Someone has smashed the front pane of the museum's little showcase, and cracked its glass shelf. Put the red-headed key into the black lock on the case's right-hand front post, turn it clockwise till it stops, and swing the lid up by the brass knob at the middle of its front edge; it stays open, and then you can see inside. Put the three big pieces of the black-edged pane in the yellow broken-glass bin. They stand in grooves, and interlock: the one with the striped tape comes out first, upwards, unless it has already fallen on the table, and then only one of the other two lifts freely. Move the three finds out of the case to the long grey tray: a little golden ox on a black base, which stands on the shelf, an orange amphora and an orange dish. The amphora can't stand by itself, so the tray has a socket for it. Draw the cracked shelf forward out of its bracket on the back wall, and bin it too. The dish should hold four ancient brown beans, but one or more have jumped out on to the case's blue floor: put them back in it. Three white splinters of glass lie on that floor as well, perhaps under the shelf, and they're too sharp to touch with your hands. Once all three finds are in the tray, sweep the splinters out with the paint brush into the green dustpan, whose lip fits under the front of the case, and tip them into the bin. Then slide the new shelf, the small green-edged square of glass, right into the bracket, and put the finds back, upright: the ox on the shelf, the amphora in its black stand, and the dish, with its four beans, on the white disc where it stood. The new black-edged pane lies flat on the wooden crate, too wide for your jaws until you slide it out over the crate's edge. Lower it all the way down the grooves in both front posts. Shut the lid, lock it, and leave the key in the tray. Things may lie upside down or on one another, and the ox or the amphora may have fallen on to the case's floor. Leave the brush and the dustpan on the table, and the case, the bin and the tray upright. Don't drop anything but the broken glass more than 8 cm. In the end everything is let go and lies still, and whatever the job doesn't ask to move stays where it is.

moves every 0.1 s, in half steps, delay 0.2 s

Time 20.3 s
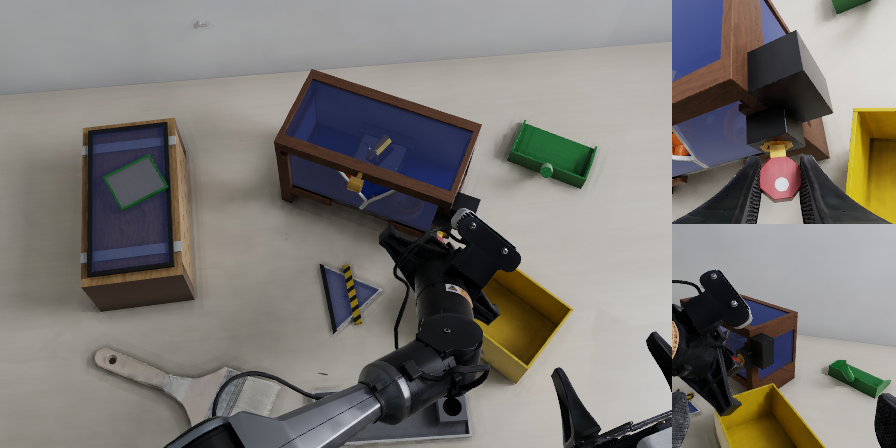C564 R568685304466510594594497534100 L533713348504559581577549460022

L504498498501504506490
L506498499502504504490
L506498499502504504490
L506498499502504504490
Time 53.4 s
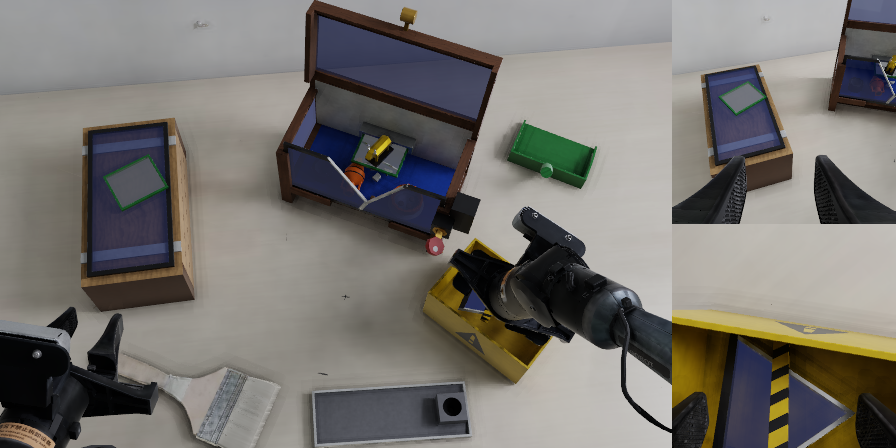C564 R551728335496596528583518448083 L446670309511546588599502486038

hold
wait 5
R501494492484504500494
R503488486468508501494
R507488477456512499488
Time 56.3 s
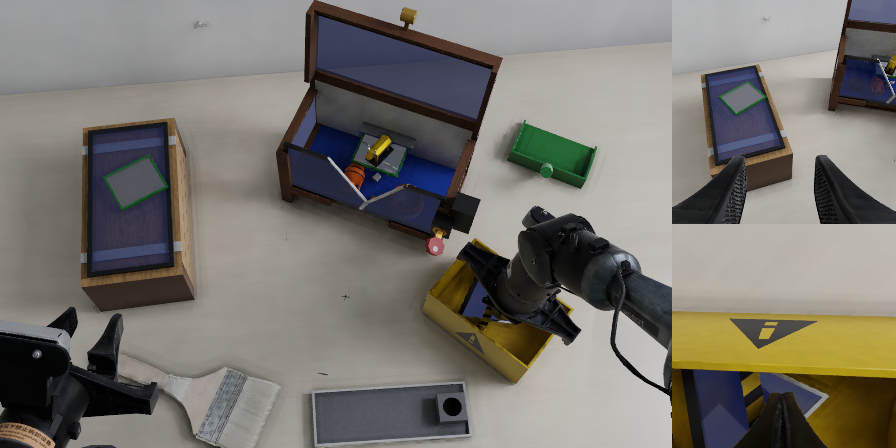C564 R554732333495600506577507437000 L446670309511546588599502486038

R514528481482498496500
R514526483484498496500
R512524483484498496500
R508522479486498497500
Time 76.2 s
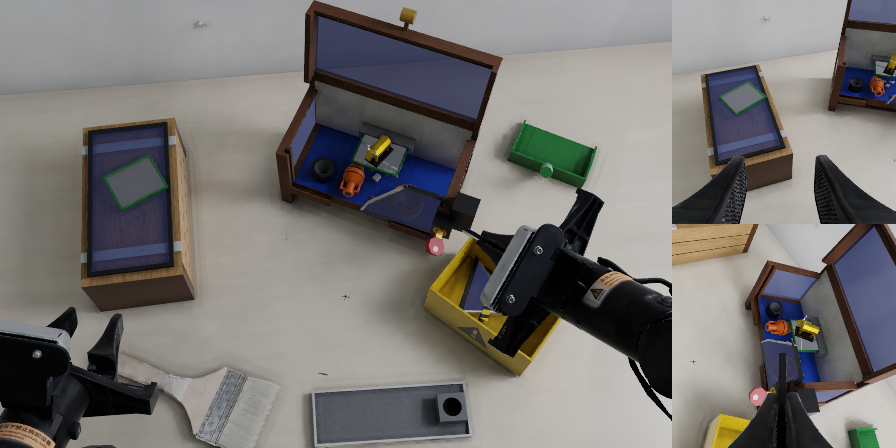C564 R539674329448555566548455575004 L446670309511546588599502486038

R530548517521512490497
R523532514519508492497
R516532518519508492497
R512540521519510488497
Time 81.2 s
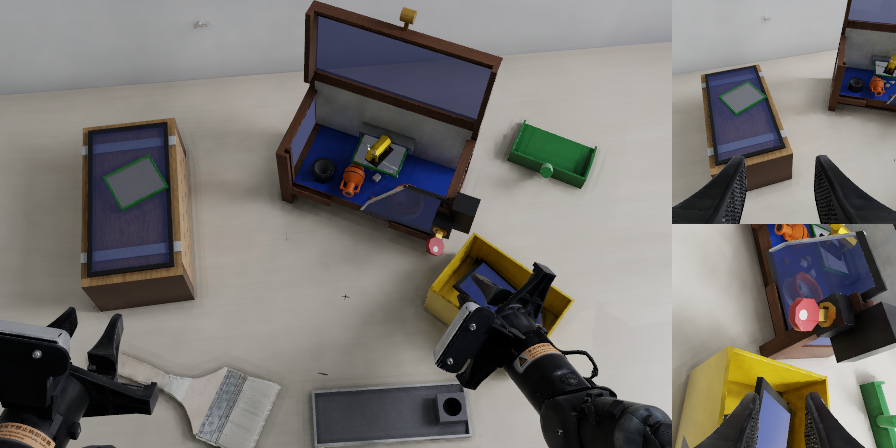C564 R541713332469551580546434560025 L446670309511546588599502486038

R447460486465484522500
R442462498459480526500
R442458514457476526500
R443452522457474524500
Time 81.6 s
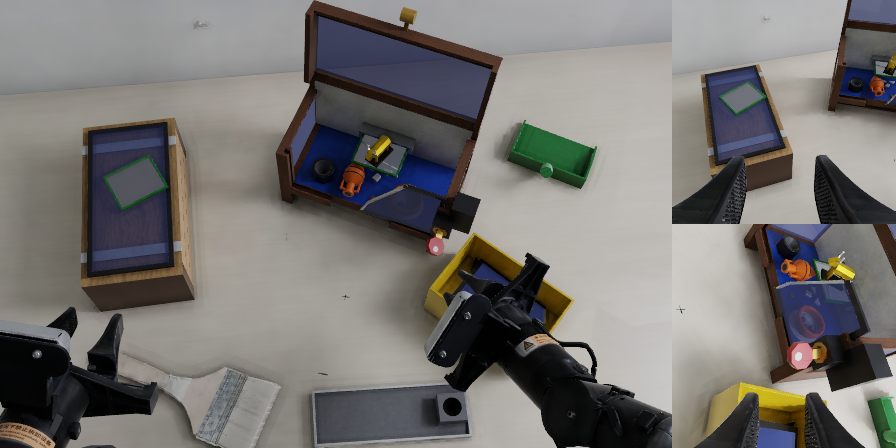C564 R535704330462556573549445568025 L446670309511546588599502486038

R454462539458474518500
R466476551457476511500
R477488546463480508500
R491500549465484506500
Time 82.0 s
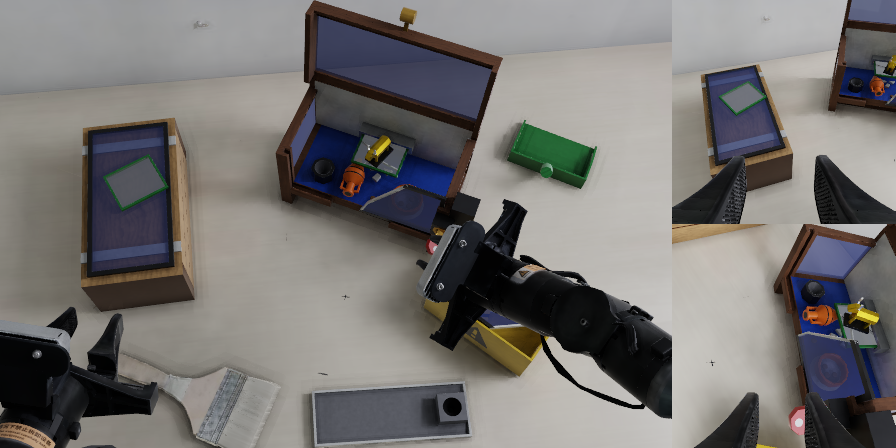C564 R527695337446564555546467583025 L446670309511546588599502486038

R501508550467486505500
R505512549470488503500
R506510537476490501500
R505512525480492502500
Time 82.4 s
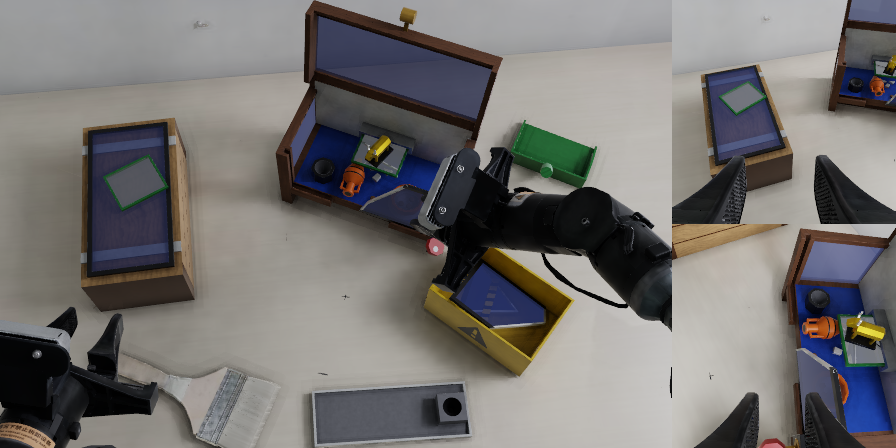C564 R526694348441570540541483590025 L446670309511546588599502486038

R506512517484492502500
R507512513486494502500
R505510509488494503500
R504508504488494501500
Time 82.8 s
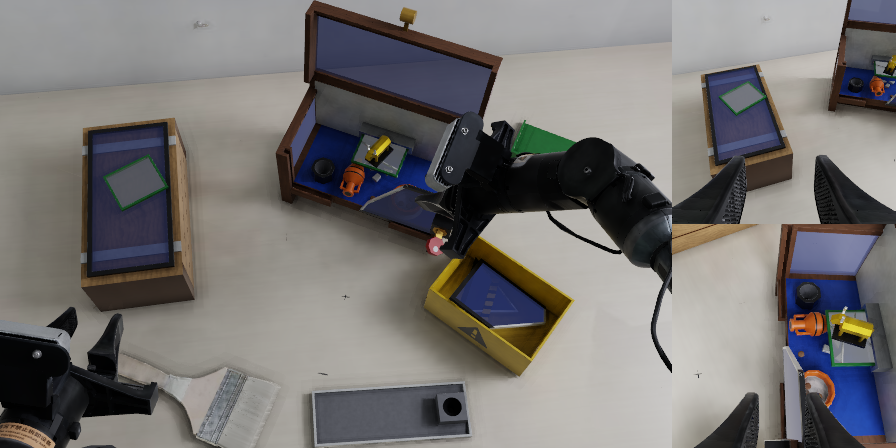C564 R528695355440573533539490592025 L446670309511546588599502486038

R504508504490494501500
R504506504490494501500
R504506504490496503500
R502506500490496503500
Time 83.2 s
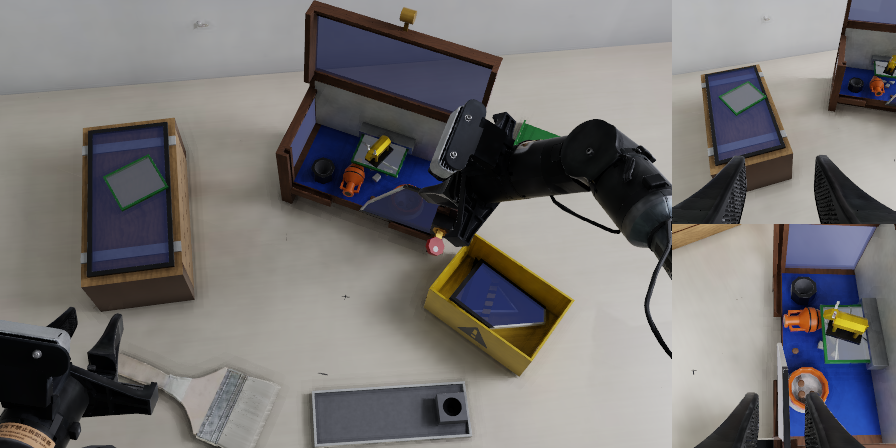C564 R529696358440574530538494592025 L446670309511546588599502486038

R501504494492496501500
R499502492494496501500
R497500490494496501500
R497500490494496501500
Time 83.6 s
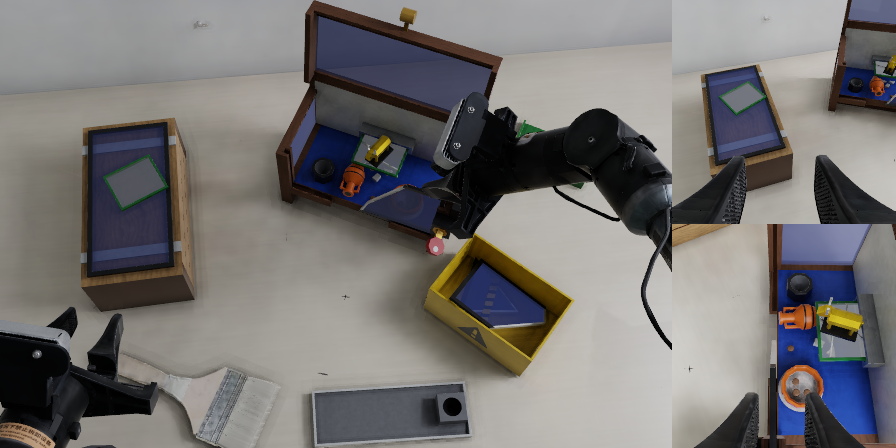C564 R530697360439575528537496593025 L446670309511546588599502486038

R497502490494496501500
R497502490494498501500
R497502492
R499500494
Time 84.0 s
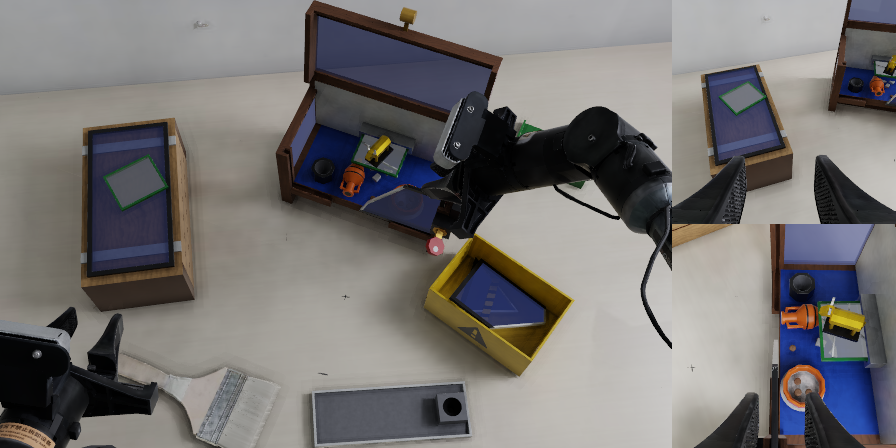C564 R530697360439575526536497593025 L446670309511546588599502486038

hold
hold
hold
hold
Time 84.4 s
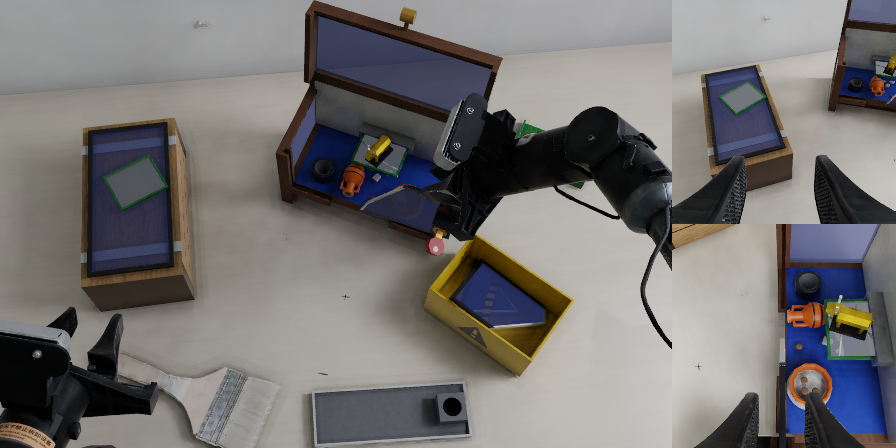C564 R530697359439575525536499593025 L446670309511546588599502486038

R492516501
R486530502502498500500
R486532502
R485534504
R485528506
R485526506
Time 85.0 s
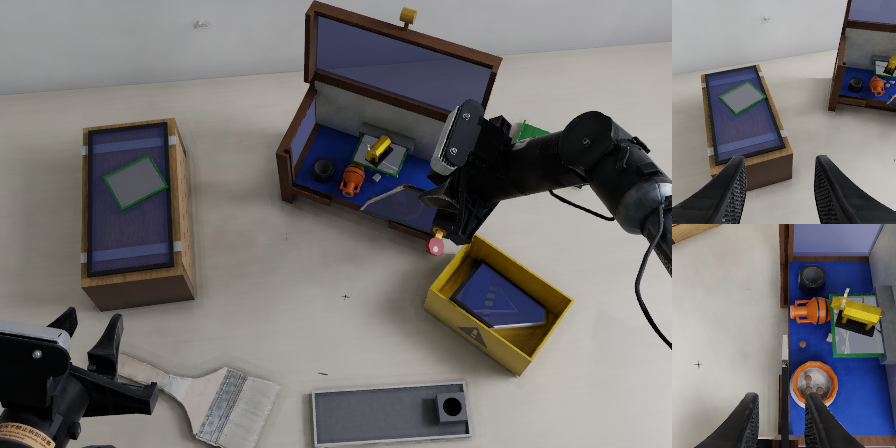C564 R529701359439575523535500594025 L446670309511546588599502486038

R487524505
R489520505
R492518503
R489518505
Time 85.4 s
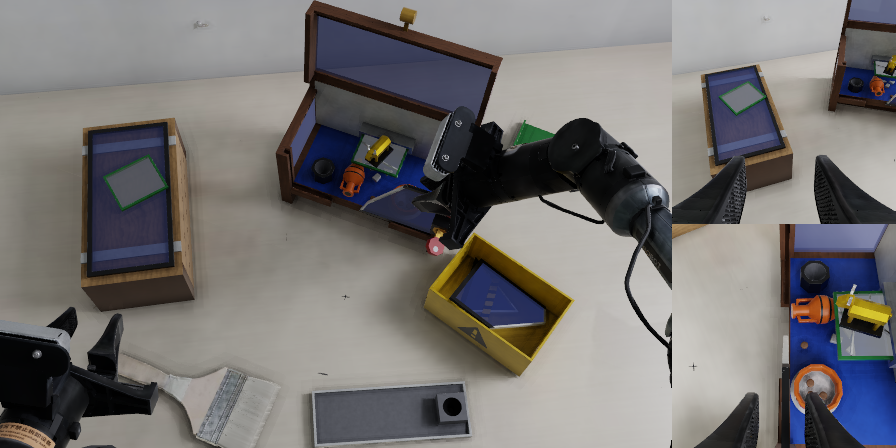C564 R527704359438575523535500594025 L446670309511546588599502486038

R490520503
R492516503
R494510501
R496506502
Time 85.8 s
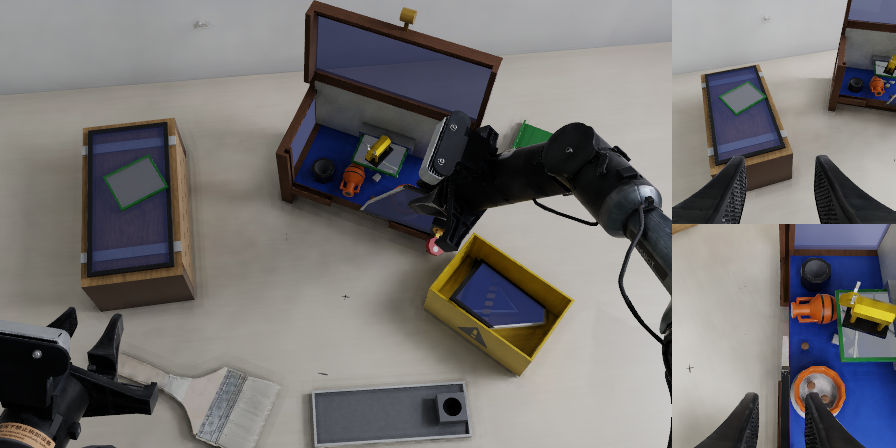C564 R527707360438575523535500594025 L446670309511546588599502486038

R496504502
R496504502
R496504502
R496504502
hold
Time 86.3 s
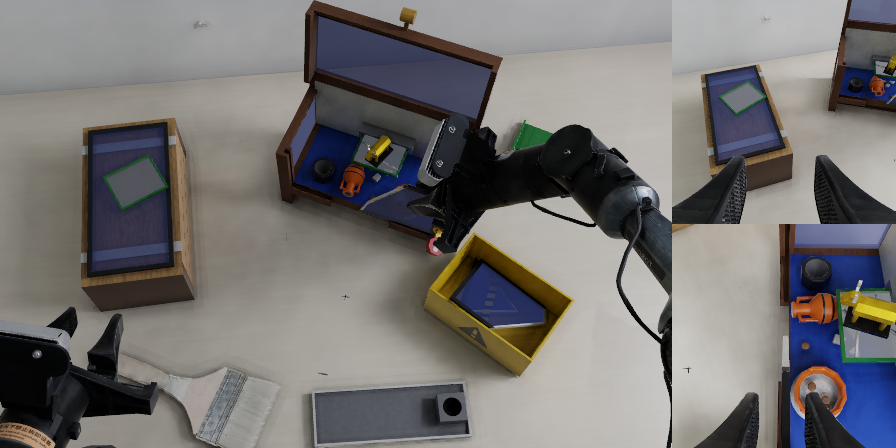C564 R526707360438575524535499594025 L446670309511546588599502486038

hold
hold
R500500500500500500475
R500500500500500500475
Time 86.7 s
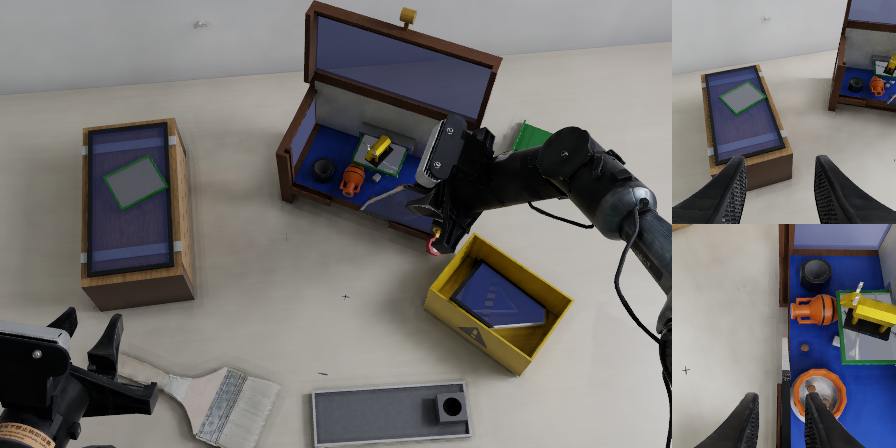C564 R526708360438575524535499594025 L446670309511546588599502486038

R500500500500500500489
hold
hold
hold
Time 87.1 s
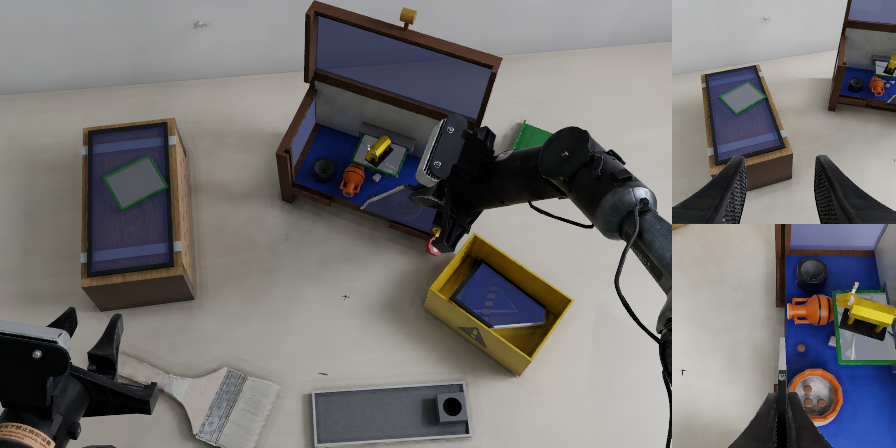C564 R526708360439575525536498593004 L446670309511546588599502486038

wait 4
R500470498
R500442498
R500418498
R500400496
R500394496
R500394496
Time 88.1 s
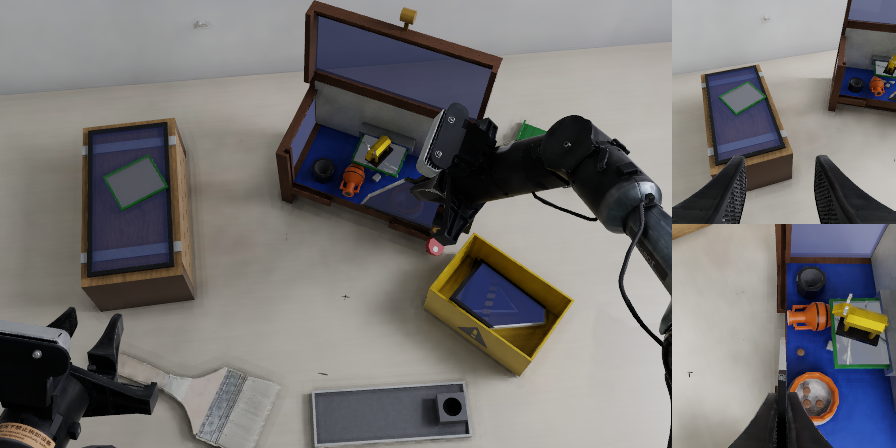C564 R526702360439575524536499593004 L446670309511546588599502486038

R505392487504500502497
R509388477
R518390446510502501497
R527394418514504501497
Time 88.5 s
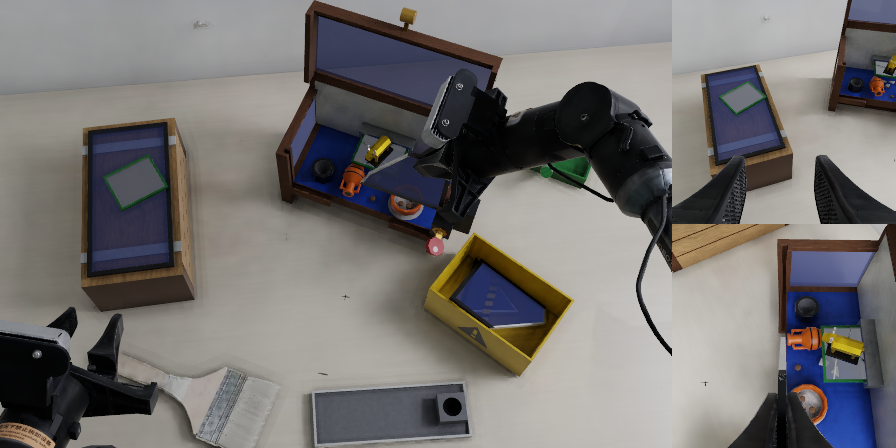C564 R526687360439575525535498594004 L446670309511546588599502486038

R532418409520504502497
R533444415520506502497
R532462423522508500497
R523470452520506500497
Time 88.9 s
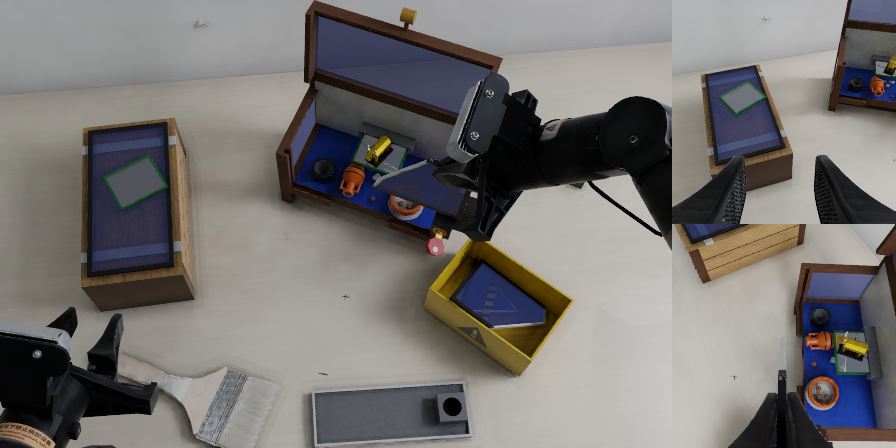C564 R529673347438573529536494593004 L446670309511546588599502486038

R525486456524508501497
R531502451528512499497
R536512442530514499497
R526502461526510499497
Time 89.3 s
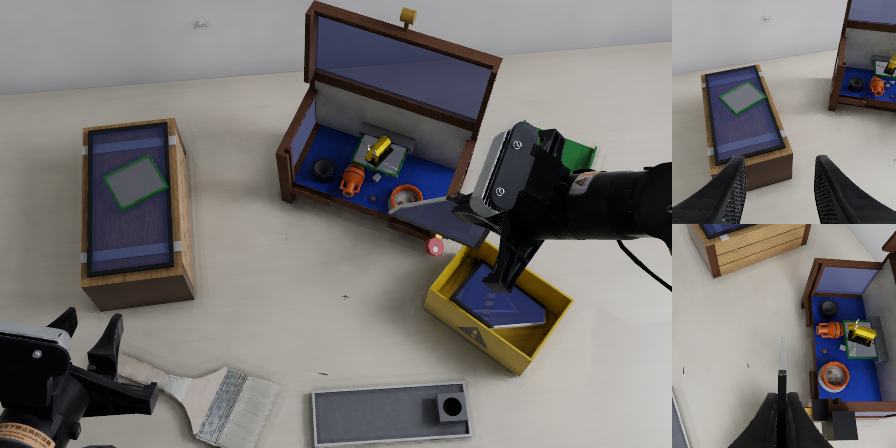C564 R533672335439570536539487591004 L446670309511546588599502486038

R529514473528512497497
R533530477531514495497
R541546472533516493497
R534532484529514495497
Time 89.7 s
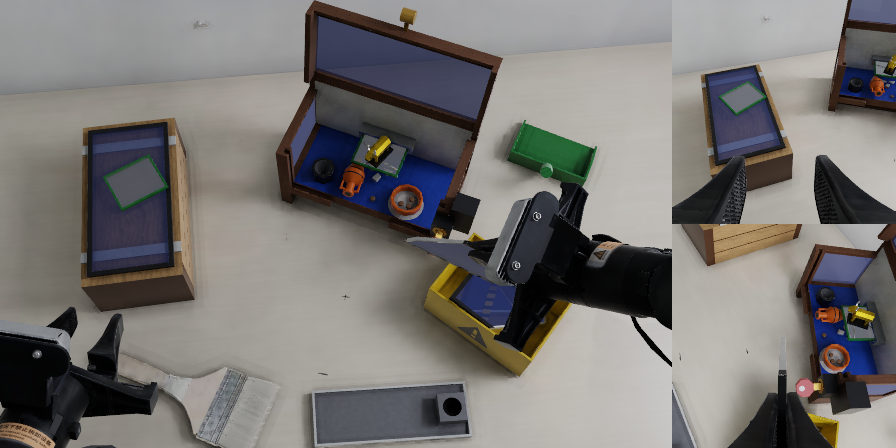C564 R537677326442567546543477587004 L446670309511546588599502486038

R535532494529514493497
R538538502531516491497
R538538504531514489497
R537536508532514487497
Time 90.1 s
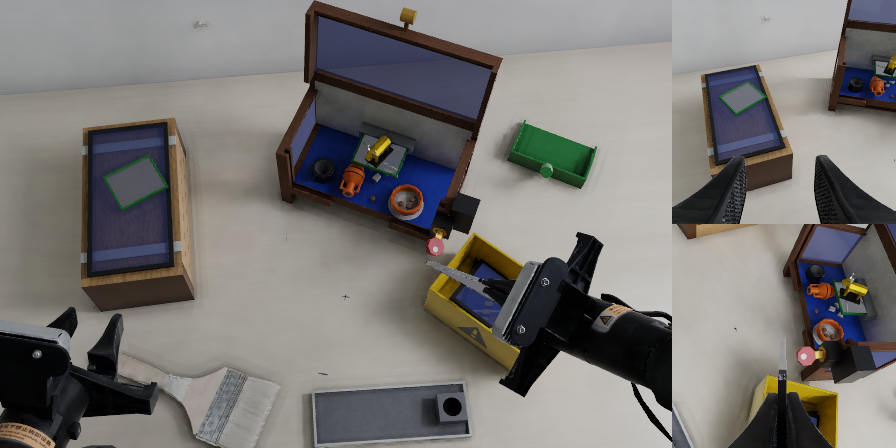C564 R542687321447563557547466581004 L446670309511546588599502486038

R537532512532514487497
R534530520530512485497
R532526524528512487497
R525520531526510485497
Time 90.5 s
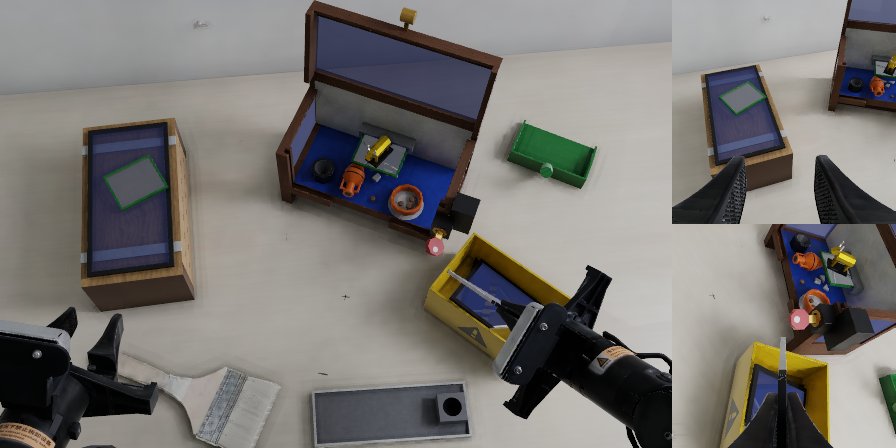C564 R548697319456560567549453574004 L446670309511546588599502486038

R520518534524510482497
R514526536522508484497
R513530532520506486497
R509526527517506492497
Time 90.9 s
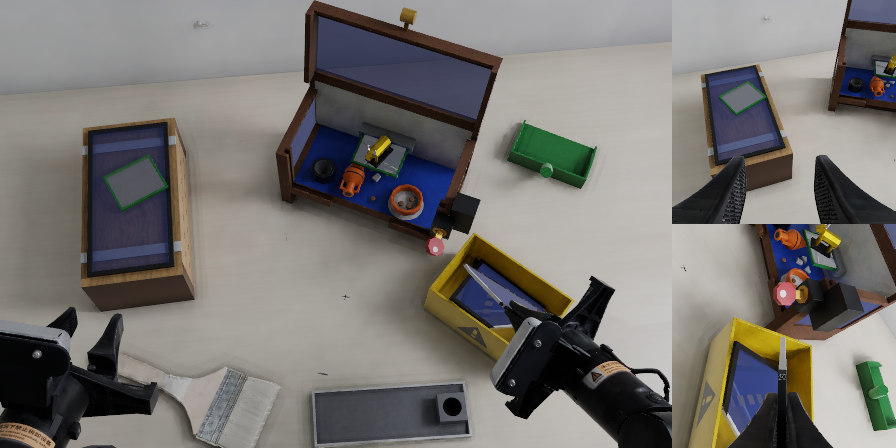C564 R551703322464556575547442566004 L446670309511546588599502486038

R502516520514502498497
R498510516512502501497
R497506514510502503497
R497504512510500503497
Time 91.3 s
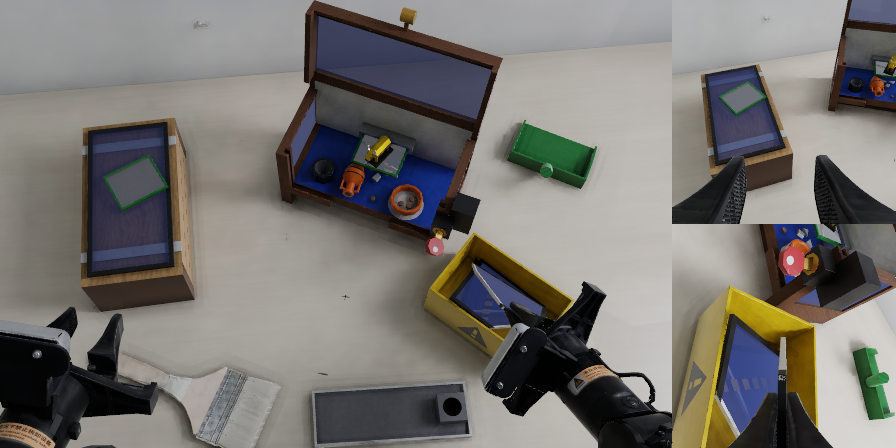C564 R553711324469555577545437563004 L446670309511546588599502486038

R497500512508500503497
R497500510508500503497
R497500510508500503497
R497502510508500503497
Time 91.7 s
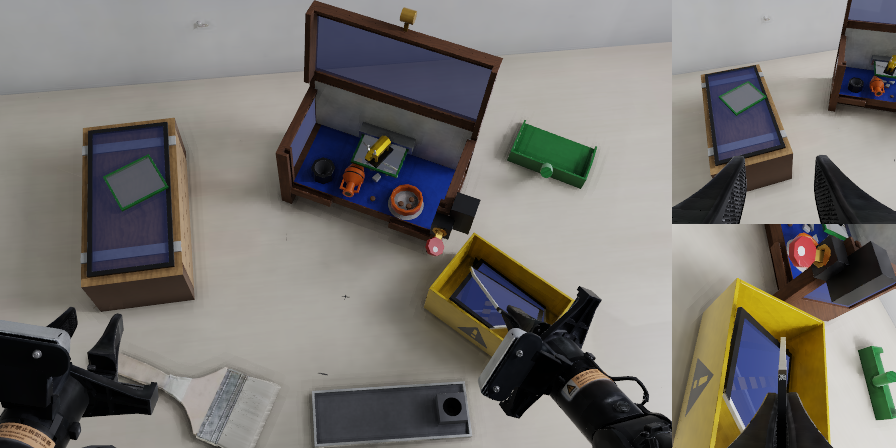C564 R553714325469555578545436563004 L446670309511546588599502486038

R497500508506500503497
R497496506
R498496504
R498496504
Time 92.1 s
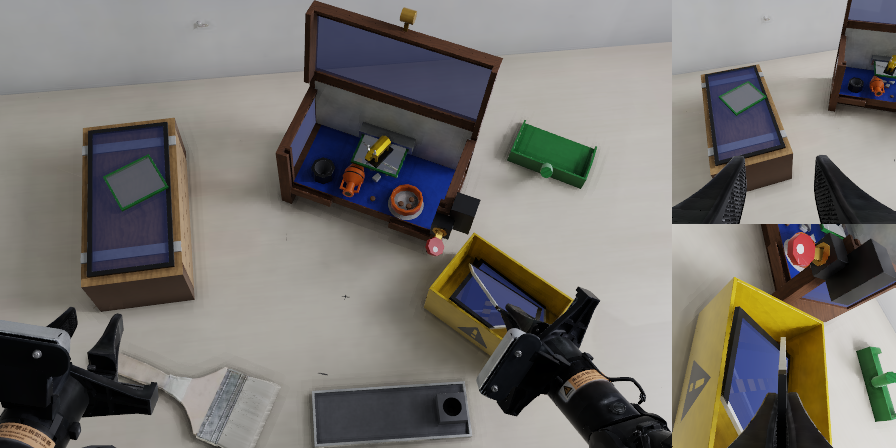C564 R553715325469553579546435561004 L446670309511546588599502486038

R498496504
R498496504
R498494504
R498494502
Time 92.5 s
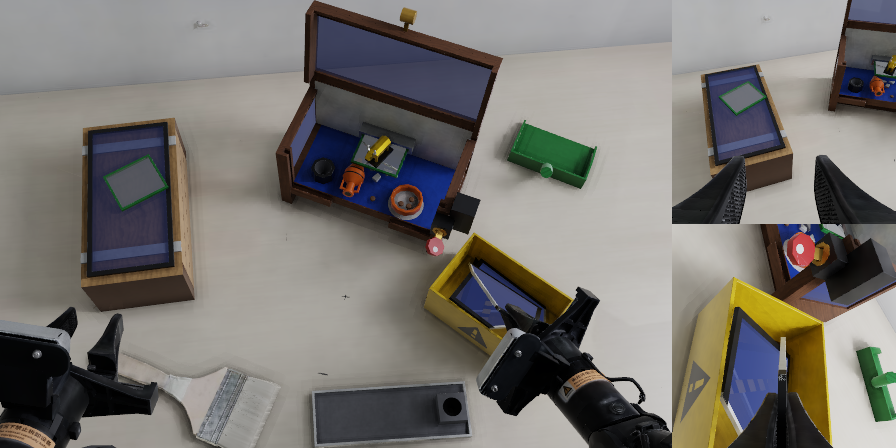C564 R553715326469553579546435561004 L446670309511546588599502486038

R498496502
R500496502
R500496502
R500496502
hold
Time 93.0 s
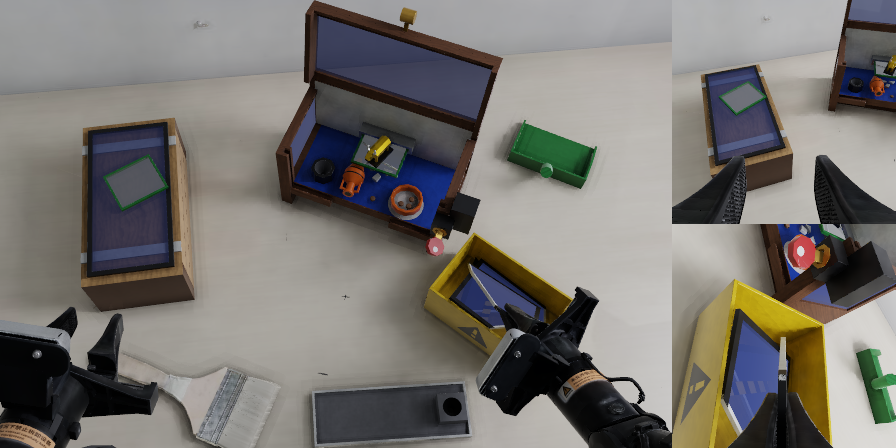C564 R553715326469552579545435561004 L446670309511546588599502486038

hold
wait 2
R500498502502500500525
R500498502502500500525
R500500500500500500517
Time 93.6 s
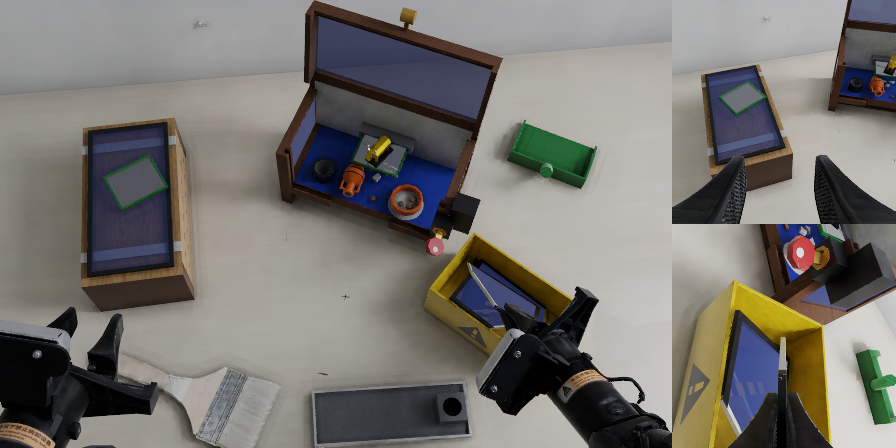C564 R552715326469552579545435561007 L446670309511546588599502486038

hold
R500504498
R500504498
R500504498
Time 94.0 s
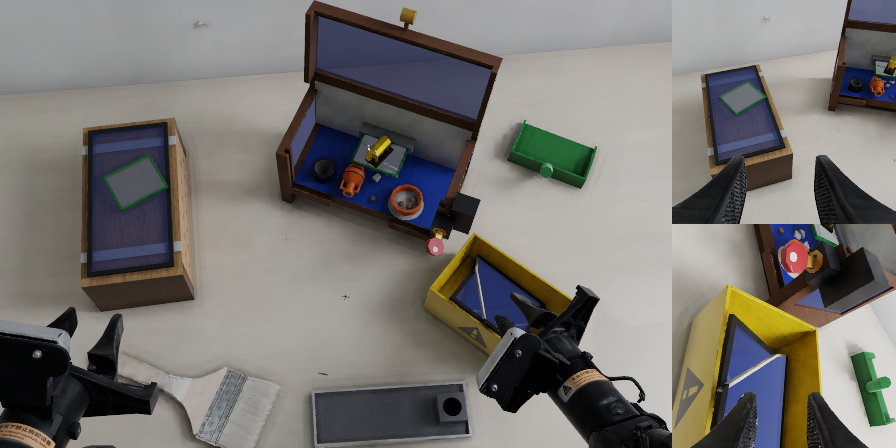C564 R552714326469551580546434560027 L446670309511546588599502486038

R500504498
R500504498
hold
hold
hold
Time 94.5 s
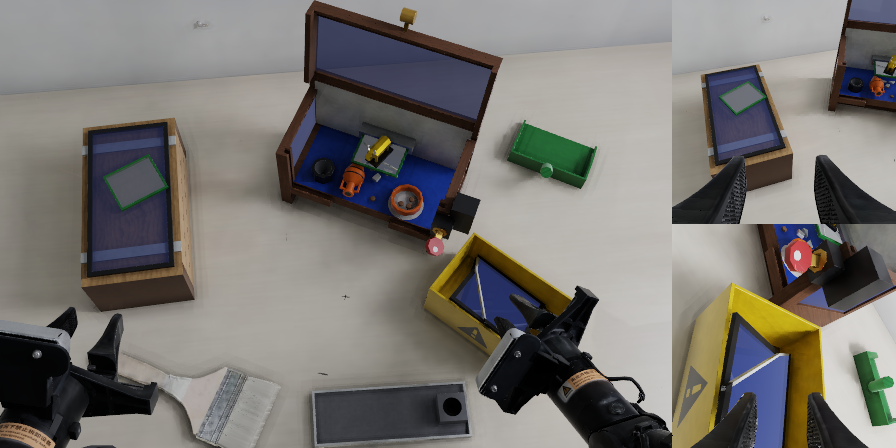C564 R552715326469552580545434560027 L446670309511546588599502486038

hold
R497484490 L520506522498506502500
R494470477 L542510543496510502500
R493458469 L556510558496514502500
R495468475 L545502551500510500500
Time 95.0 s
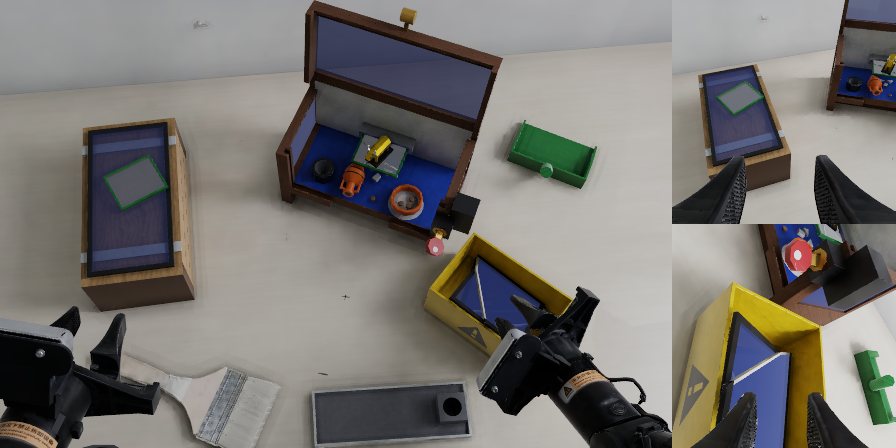C564 R552714325469552580546435560027 L448671310513547587599503484038

R488466483497500506500 L547500553500510500500
R479460488496500516500 L552506558500512502500
R473450489498500522500 L559506567500514502500
R479462492498498518500 L545502551500510500500
